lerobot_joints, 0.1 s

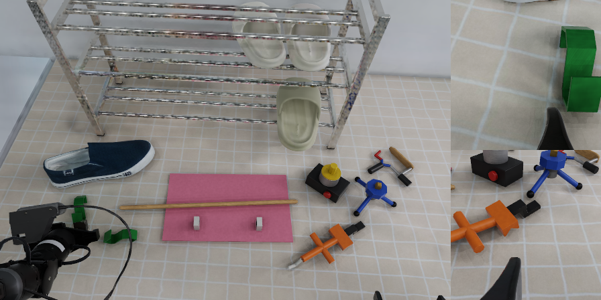R joints -2 1 1 1 26 -5, 169 -301 115, 92 -3 -40, 0 -100 6, 100. L joints 17 84 -16 15 -21 -12, 289 376 33, 68 15 -71, 23 -97 2, 41. Camera 10 11 764, 58 5 -81, 8 -100 0
{"right_j1.pos": -2.4, "right_j2.pos": 1.4, "right_j3.pos": 0.5, "right_j4.pos": 1.0, "right_j5.pos": 26.1, "right_j6.pos": -4.7, "right_grip.pos": 100, "left_j1.pos": 17.2, "left_j2.pos": 84.4, "left_j3.pos": -15.9, "left_j4.pos": 14.9, "left_j5.pos": -20.6, "left_j6.pos": -12.3, "left_grip.pos": 41}

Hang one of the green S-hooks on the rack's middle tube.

{"right_j1.pos": -2.4, "right_j2.pos": 1.4, "right_j3.pos": 0.5, "right_j4.pos": 1.0, "right_j5.pos": 26.1, "right_j6.pos": -4.7, "right_grip.pos": 100, "left_j1.pos": 16.3, "left_j2.pos": 89.3, "left_j3.pos": -17.1, "left_j4.pos": 11.3, "left_j5.pos": -24.4, "left_j6.pos": -8.8, "left_grip.pos": 41}
